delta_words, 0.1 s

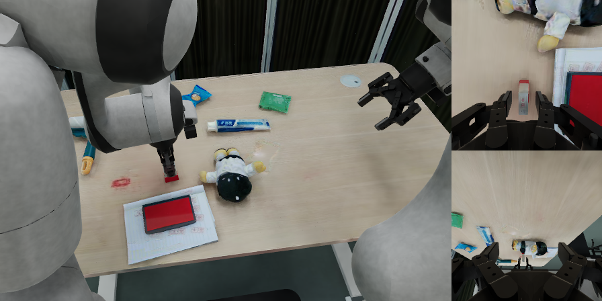R 366 578 642, -69 71 -14, 20 0 -98, 85. L -154 680 561, 2 100 1, 26 0 -96, 36. Camera 740, -1 74 67, 100 1 0

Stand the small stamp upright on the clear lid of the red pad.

R right 0 tipaway 0 open 1 L left 3 down 5 tipnear 1 tipleft 1 close 4
